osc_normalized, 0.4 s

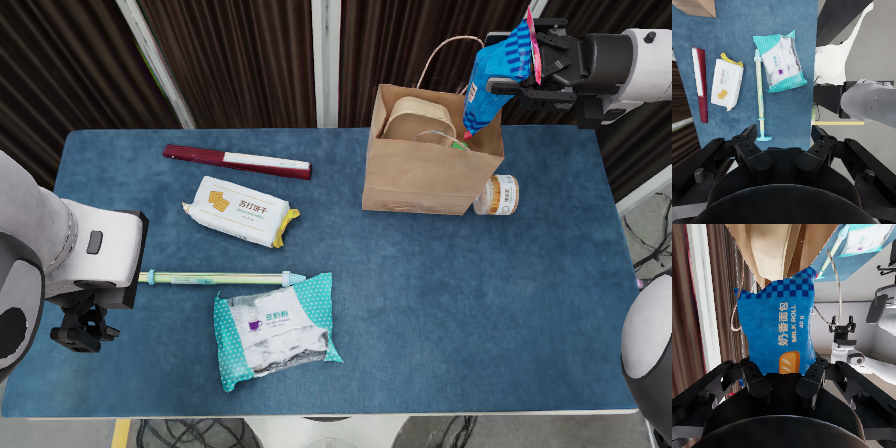R 626 -229 395, 11 99 -9, -99 11 0, 68. L 328 252 316, 0 2 -100, -100 1 0, 85. Camera 190 -12 869, 39 -1 -92, 0 -100 1

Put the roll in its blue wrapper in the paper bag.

[0.002, 0.000, -0.239, 0.000, 0.000, 0.000, -0.59, 0.000, 0.000, 0.000, 0.000, 0.000, 0.000, -1.00]
